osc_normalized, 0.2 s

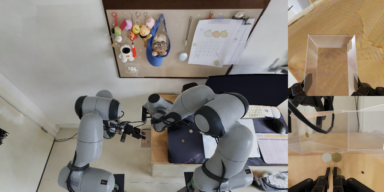R 419 -49 13, 3 -7 -100, 100 -6 3, 10. L 351 40 -73, -30 -91 -29, 69 1 -72, 81. Camera -116 24 1159, 56 1 -83, -2 -100 -3

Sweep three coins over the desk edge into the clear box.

[-0.001, 0.076, 0.000, 0.024, -0.003, -0.002, 0.78, 0.000, 0.000, 0.000, 0.000, 0.000, 0.000, 0.07]
